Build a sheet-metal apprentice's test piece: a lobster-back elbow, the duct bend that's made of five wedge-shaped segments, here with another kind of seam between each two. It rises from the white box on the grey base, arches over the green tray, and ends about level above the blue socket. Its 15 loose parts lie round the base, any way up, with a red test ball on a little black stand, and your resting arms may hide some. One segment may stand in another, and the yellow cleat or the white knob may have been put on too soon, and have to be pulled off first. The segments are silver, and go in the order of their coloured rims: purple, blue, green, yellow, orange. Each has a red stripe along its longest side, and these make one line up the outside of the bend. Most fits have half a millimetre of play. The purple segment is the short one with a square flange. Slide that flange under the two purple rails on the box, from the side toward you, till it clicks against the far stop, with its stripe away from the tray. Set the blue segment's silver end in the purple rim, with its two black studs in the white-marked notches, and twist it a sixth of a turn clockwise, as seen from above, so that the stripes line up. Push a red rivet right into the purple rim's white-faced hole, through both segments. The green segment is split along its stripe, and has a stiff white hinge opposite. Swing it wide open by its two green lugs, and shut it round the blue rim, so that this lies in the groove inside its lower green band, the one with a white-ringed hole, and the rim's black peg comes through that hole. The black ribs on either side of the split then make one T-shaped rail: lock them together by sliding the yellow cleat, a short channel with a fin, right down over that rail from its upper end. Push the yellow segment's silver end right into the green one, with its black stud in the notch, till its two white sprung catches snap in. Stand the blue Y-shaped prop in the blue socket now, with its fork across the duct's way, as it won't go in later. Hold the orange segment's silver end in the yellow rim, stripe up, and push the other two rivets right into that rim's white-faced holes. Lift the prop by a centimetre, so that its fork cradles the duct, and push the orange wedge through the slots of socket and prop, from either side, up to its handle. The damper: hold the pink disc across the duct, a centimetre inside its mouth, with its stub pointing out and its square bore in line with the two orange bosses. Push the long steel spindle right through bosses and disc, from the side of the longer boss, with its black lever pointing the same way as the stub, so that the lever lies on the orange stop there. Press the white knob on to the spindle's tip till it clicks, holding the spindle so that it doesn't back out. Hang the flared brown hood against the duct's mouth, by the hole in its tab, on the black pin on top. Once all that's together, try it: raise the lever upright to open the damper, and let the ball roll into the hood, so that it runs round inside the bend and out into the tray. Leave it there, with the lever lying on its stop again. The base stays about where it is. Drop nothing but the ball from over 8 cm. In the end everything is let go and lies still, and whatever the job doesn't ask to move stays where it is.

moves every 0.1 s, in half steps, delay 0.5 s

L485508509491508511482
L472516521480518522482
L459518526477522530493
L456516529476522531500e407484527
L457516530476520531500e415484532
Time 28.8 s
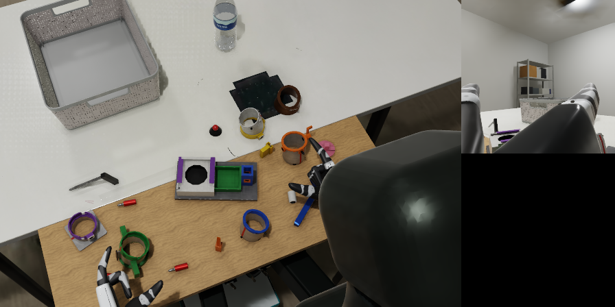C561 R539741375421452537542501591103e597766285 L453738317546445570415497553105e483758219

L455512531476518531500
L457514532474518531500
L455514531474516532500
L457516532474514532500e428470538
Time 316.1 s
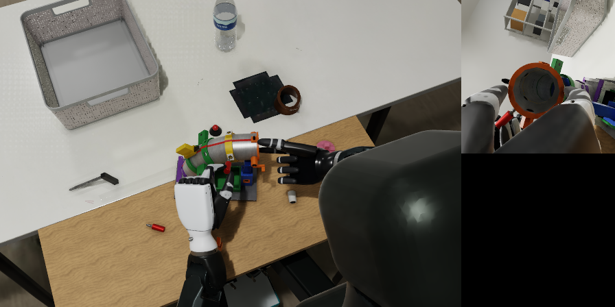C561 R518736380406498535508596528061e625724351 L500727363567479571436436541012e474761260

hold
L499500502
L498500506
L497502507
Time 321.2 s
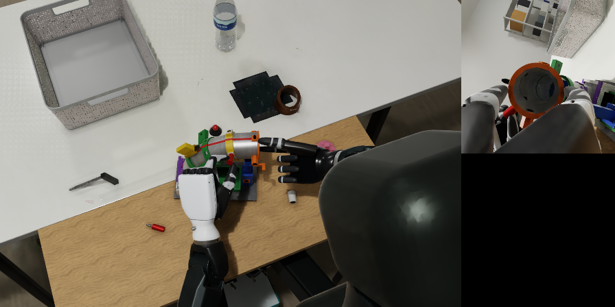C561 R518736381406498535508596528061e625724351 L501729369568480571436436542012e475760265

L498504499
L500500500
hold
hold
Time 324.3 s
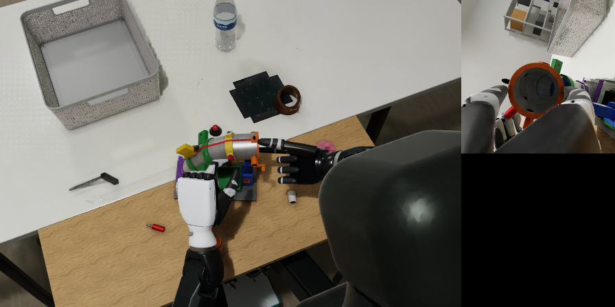C561 R518736381406498535508596528061e625724351 L500727363574490567446431548019e468759261

L468530489485512537500
L470528488485510537500
L470528490485510537500
L470528488487510538500
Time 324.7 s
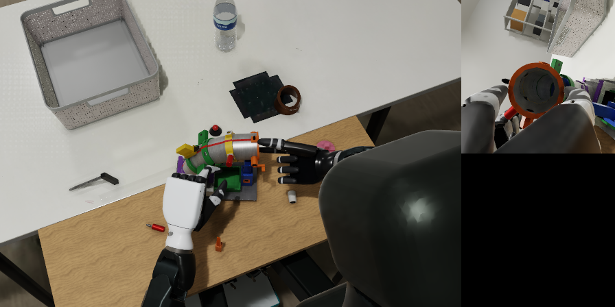C561 R518736381406498535508596528061e625724351 L495733360580514558469426560019e453752259

L470528490486508540500
L470528490484506539500
L472526489484506539500
L470526490486504540500
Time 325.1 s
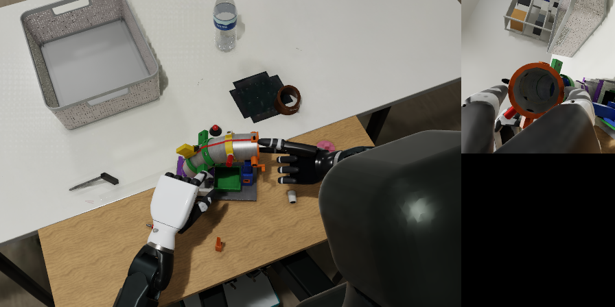C561 R518736381406498535508596528061e625724351 L491738358579536550489428569019e442745258

L471526490487502538500
L471526490485500537500
L472526489485500537500e474462515
L471524490487500538500
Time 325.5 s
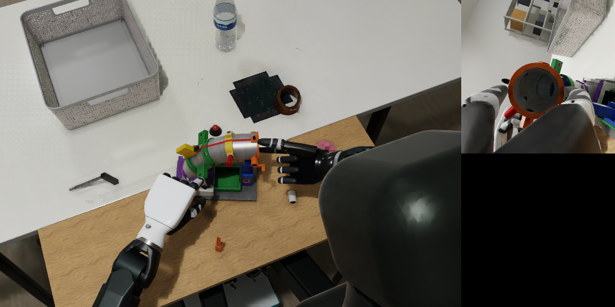C561 R518736381406498535508596528061e625724351 L486745356570559540510437577019e434737259

L471524490487500538500
L473524491487498538500
L473524491487496538500
L476526490487494536500
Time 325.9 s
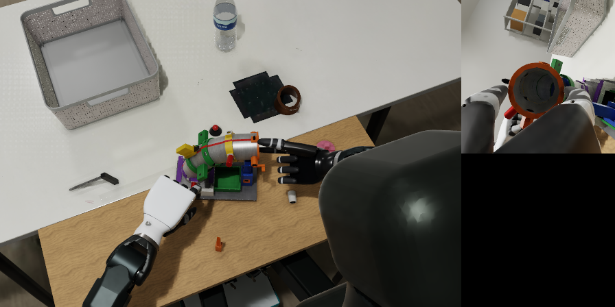C561 R518736381406498535508596528061e625724351 L481751353553579531526450583019e429731261

L478526491489494537500
L479526489489494537500
L482526491488494534500
L482526491488492534500
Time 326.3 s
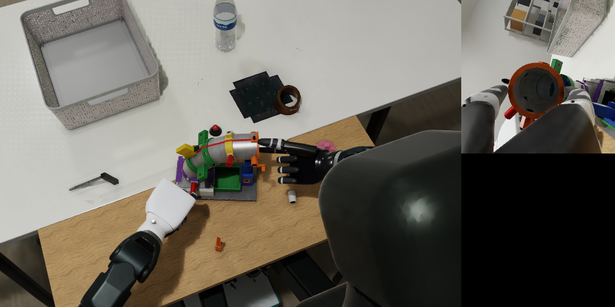C561 R518736381406498535508596528061e625724351 L476757351529593523536467587020e426726265

L483526493491490533500
L495516496494494519500
L499514497496498509500
L489514500499498508500
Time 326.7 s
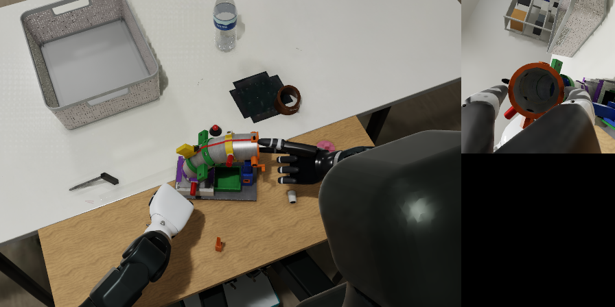C561 R518736381406498535508596528060e625724351 L468764348499599514537488592020e427725269

L487516499497496507500
L488516497497496507500
L490514498498498506500
L490514498498498506500
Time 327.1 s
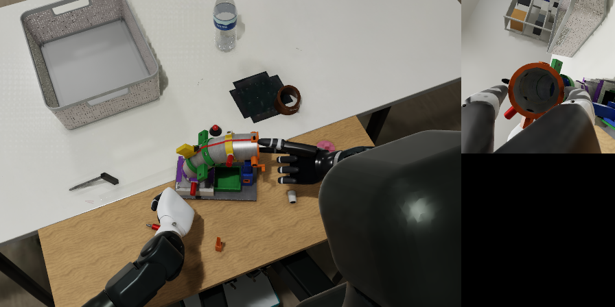C561 R518736381406498535508596528060e625724351 L466768347484598509535497594020e429726273

L490514498498496506500
L493512497
L497508497
L496504498
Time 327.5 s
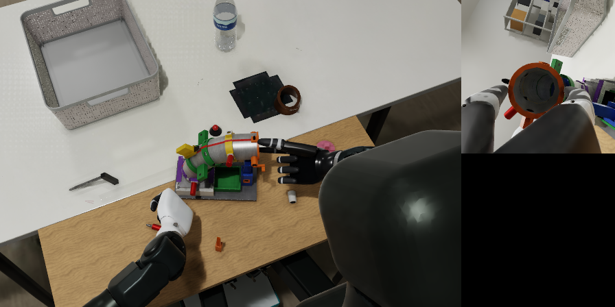C561 R518736381406498535508596528060e625724351 L464770347479597508533500594020e430727274

hold
hold
hold
hold
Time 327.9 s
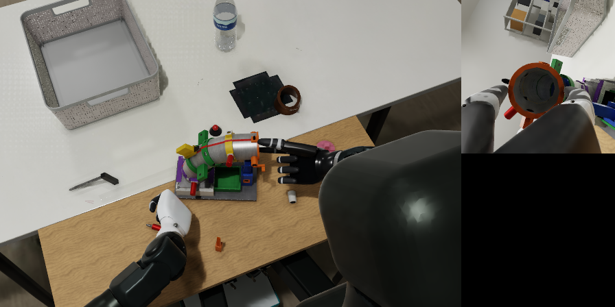C561 R518736381406498535508596528060e625724351 L463772347476597507532502595020e430727274

L493510501499500502500
L490518503
L490520503499502502500
L496514500
L496512500
L493512501500502500500
L493514501
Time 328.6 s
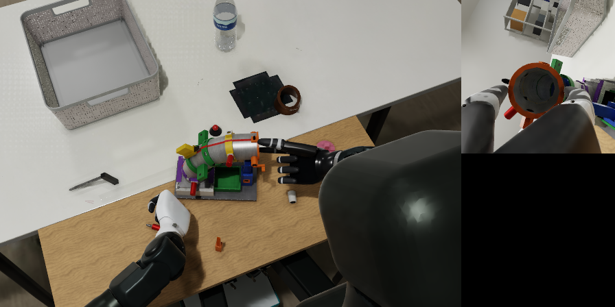C561 R518736381406498535508596528060e625724351 L462774348476597506532502595020e430728274

L493514501500504500500
L493514501
L494508500
L496504498
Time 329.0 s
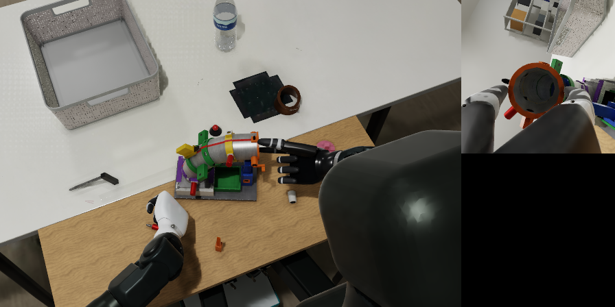C561 R518736381406498535508596528060e625724351 L461776348476597507533502594020e430728273

hold
hold
L500500500500500500476
L500500500500500500476
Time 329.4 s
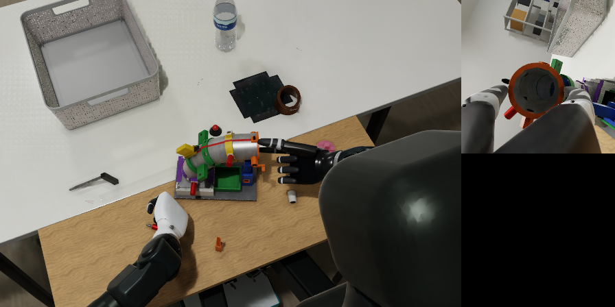C561 R518736381406498535508596528060e625724351 L461778349476597507535501594020e430728273

L498500499500500500494
L500500500500500500494
L500500500500500500494
hold
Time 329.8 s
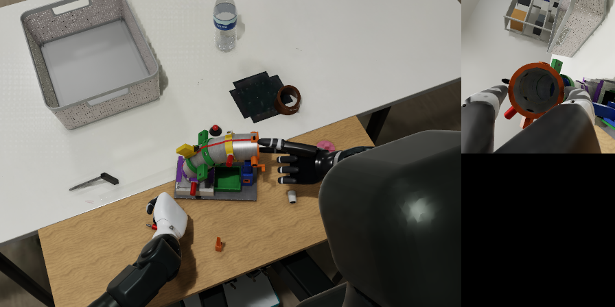C561 R518736381406498535508596528060e625724351 L460779349476597507534502594016e430728273

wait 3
L501456503
L503412503
L509382521494494493494
L514376534487486488494
L521378548485482485494
L532382554484482481494
L533394557485482479494e512406591
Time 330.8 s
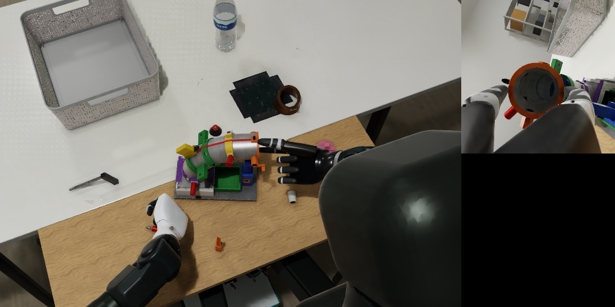C561 R518736381406498535508596528060e625724351 L461774347476597504534504594012e430725275

L531402556485480479494e510392582
L524408553484480481494
L523412550485480479494
L529422546485480474494
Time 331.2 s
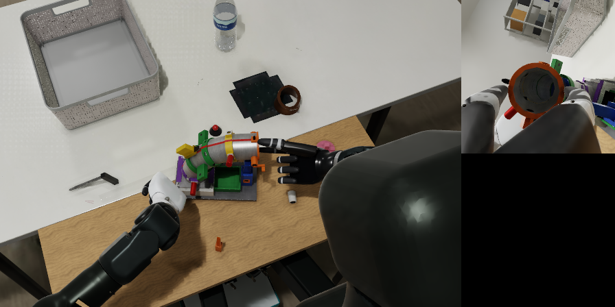C561 R518736381406498535508596528060e625724351 L464754351488598486524517596012e429713287

L527428544485478474494
L526434541485480474494e525436538
L527438539485482472494
L526442543488480471494
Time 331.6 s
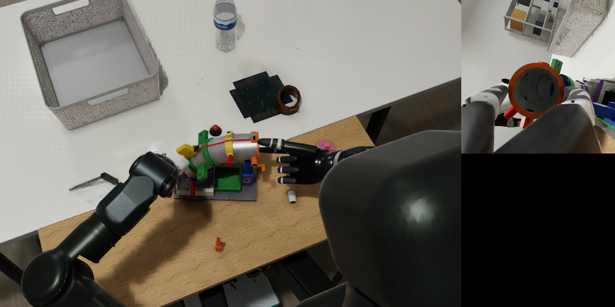C561 R518736381406498535508596528060e625724351 L469741358505596473515526595012e431700300

L529448540487482469494
L531454536487484469494e526462526
L529456536489482469494e527466524
L526462537491482470494
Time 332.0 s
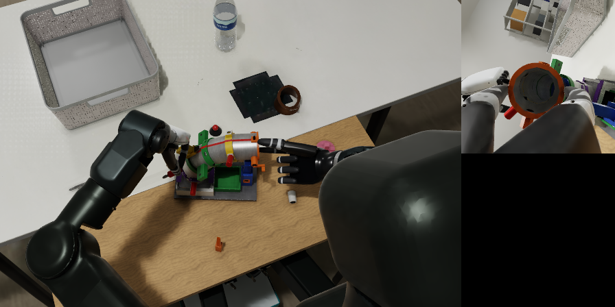C561 R518736381406498535508596528060e625724351 L475728365531588463507537593012e436688308

L529464536490484466494
L531470534491486464494
L530472532493484465494e524490516
L531476530494486463494e518492514
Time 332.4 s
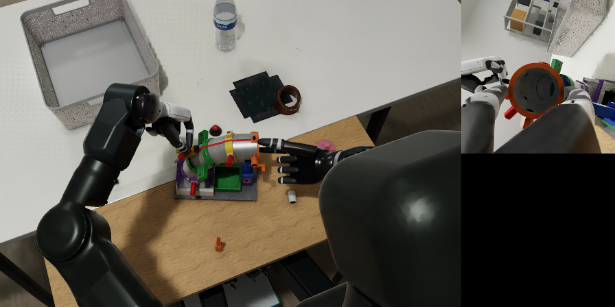C561 R518736381406498535508596528060e625724351 L480721371552575460506544590012e441683312

L523482533495486465494
L525488534495486465494
L530490532496486462494
L533496531499486461494
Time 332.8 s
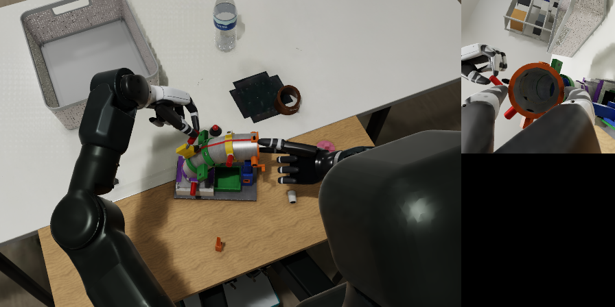C561 R518736381406498535508596528060e625724351 L485715378573558463506548587012e446682316

L529504529499486461494
L528514527499488461494e522536509
L527520524498490462494e524536510
L515524515498494480494
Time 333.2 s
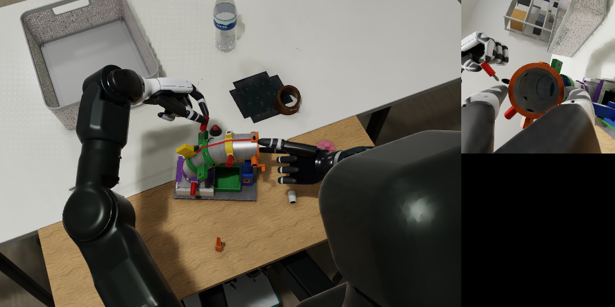C561 R518736381406498535508596528060e625724351 L489711384588537469510549587012e450683319

L513524505498496488494
L512518503499498491494
L511518500499498491494
L511516500499498491494
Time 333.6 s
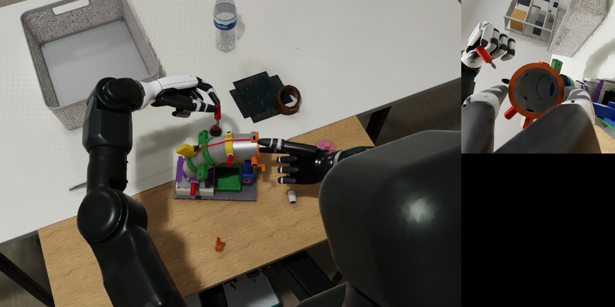C561 R518736381406498535508596528060e625724351 L495710390597511477516545588012e453689321

L509514499501498492494
L509512499501498492494
L509512499501500492494
L509510499500500494494
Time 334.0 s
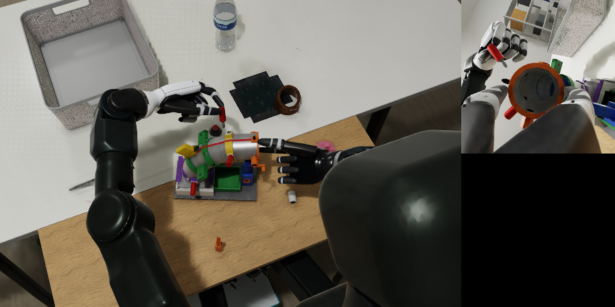C561 R518736381406498535508596528060e625724351 L496715391598503480516545588012e455694321

L508504501
L504498500
L504496500
L504494500
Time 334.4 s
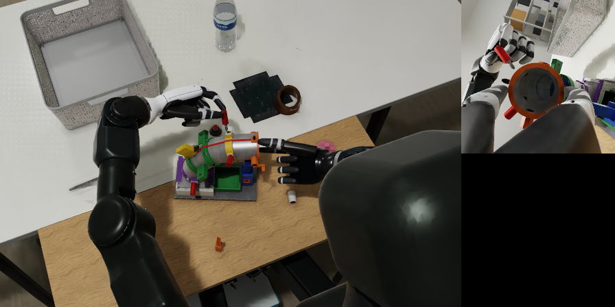C561 R518736381406498535508596528060e625724351 L497718391598499481517543589012e455698320

L502496501
hold
hold
hold
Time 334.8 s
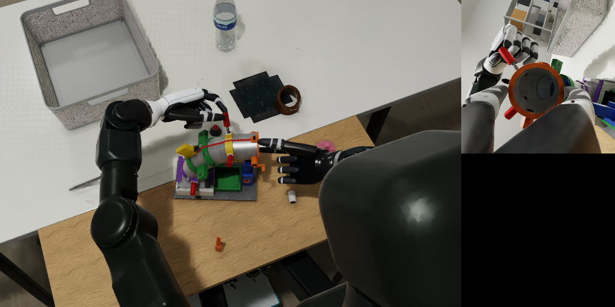C561 R518736381406498535508596528060e625724351 L498719391598498481518543588012e456699320

hold
L496500500502496494494
L488500502503492488494
L489504500501494492494
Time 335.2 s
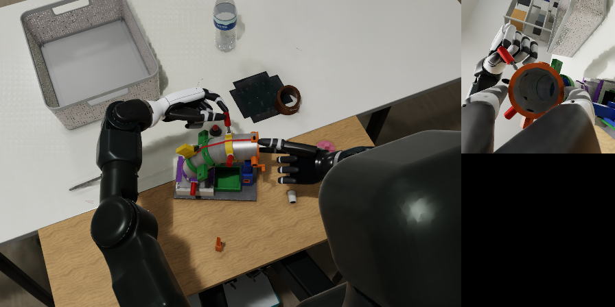C561 R518736381406498535508596528060e625724351 L498719391598497481518543589012e455699320

L489508500
L496504500
hold
hold
L498500499499502502494
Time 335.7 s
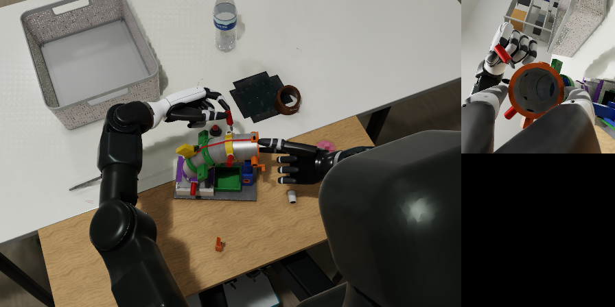C561 R518736381406498535508596528060e625724351 L498719391598493484518541590012e455701319

L496500498
hold
hold
hold
hold
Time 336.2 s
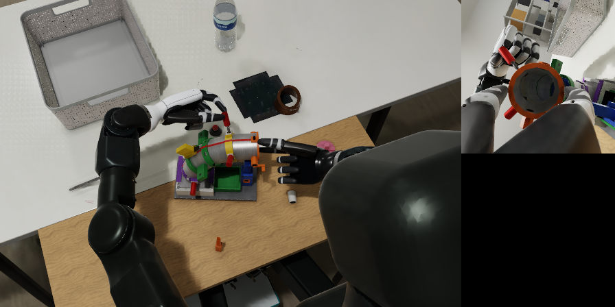C561 R518736381406498535508596528060e625724351 L498719391598492484518541590012e454702319

L503502499
L505504498501500503494
L504504500
L503504499
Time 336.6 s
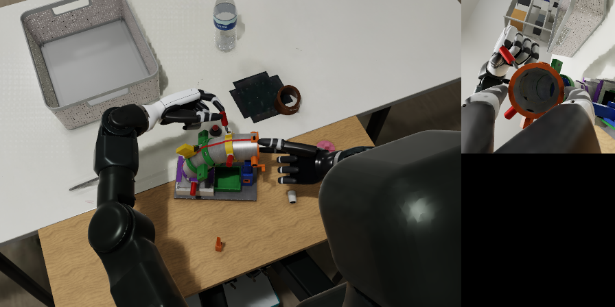C561 R518736381406498535508596528060e625724351 L497719391599493484517541589012e454701319

L500506500
L500504500
L497504501
L497504501
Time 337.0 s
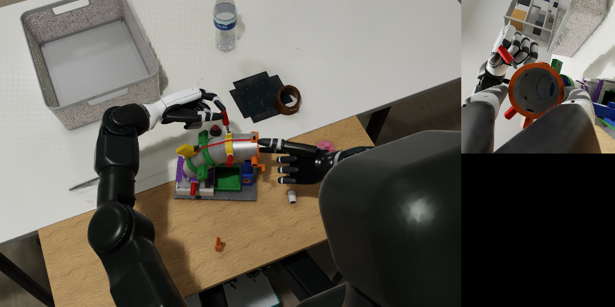C561 R518736381406498535508596528060e625724351 L498718391598493483518540590012e454701319

L498504499
hold
hold
hold
hold
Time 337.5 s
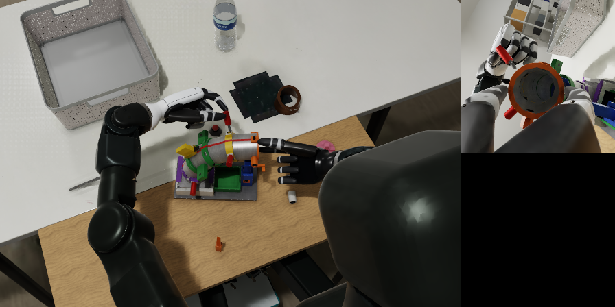C561 R518736381406498535508596528060e625724351 L498718391598493483518540590012e454701319

L500502500
L499504497
L500506496
L500508496
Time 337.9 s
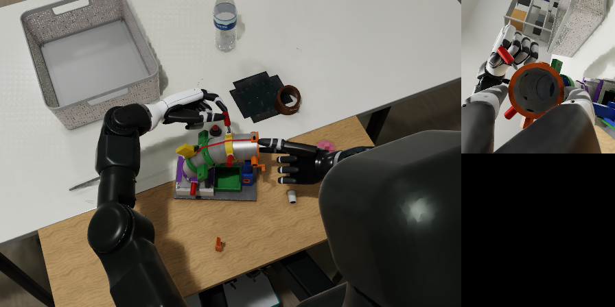C561 R518736381406498535508596528060e625724351 L498719391598493483518540590012e454701319

L499508497
L500508496498500499494
L500508494
L500510494
L502506494
L502504496
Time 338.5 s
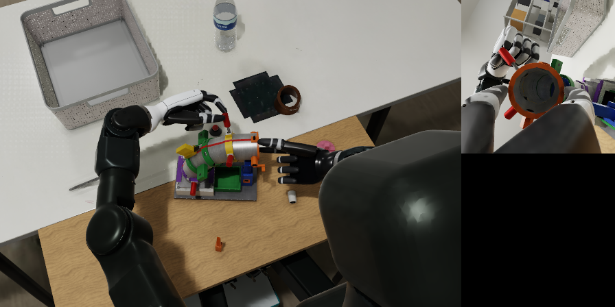C561 R518736381406498535508596528060e625724351 L498720391598493484517540590012e453702318

L502502496
L502504496
L502502496
L502502496
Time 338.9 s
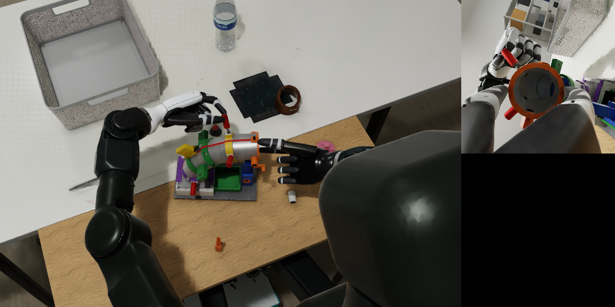C561 R518736380406498535508596528060e625724351 L498721391599493485517540590012e453703318

L500500500
hold
L501498503
L501496503
hold
L501498503
L503496503
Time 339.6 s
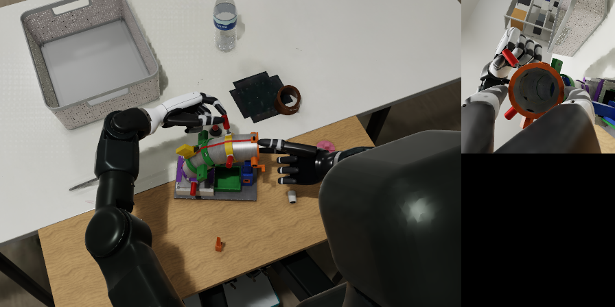C561 R518736380406498534508596528060e625724351 L498721390598493484517541589012e453703318

L502502501
L501508498
L501510498
L502512496
L502514494
L503516493
L502512496
L501508498
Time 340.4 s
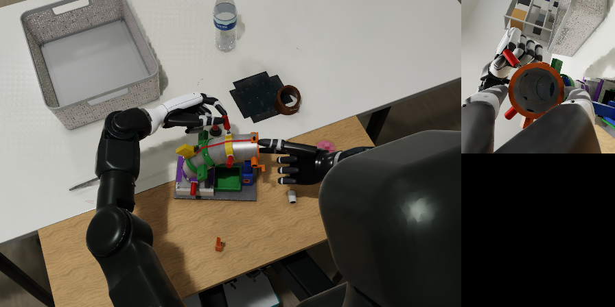C561 R518736380406498534508596528060e625724351 L498721390598493484517541589012e453703318

L500506500
L500506500
L501506498
L498506499
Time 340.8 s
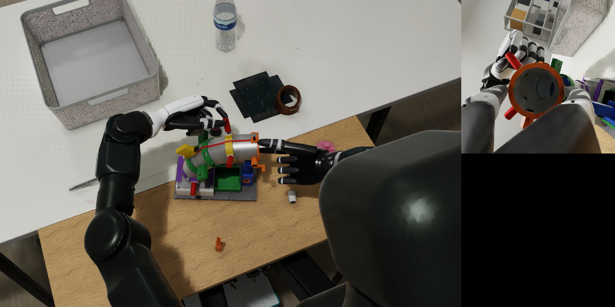C561 R518736380406498534508596528060e625724351 L498723389598493484517540590012e452705317

L498506499
L501506498
L500506500491500501494
L499506502485502500494
L499504502491500496494
L498504499499494491494
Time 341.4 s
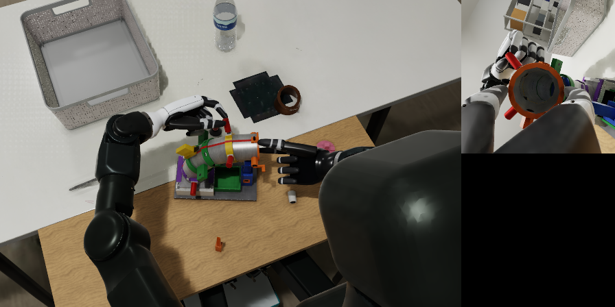C561 R518736380406498534508596528060e625724351 L498723389598493484517540590012e452705317

L497504497507492492494
L496504494511492494494
L498504495513496501494
L500504496515500506494
L502502496510504513494
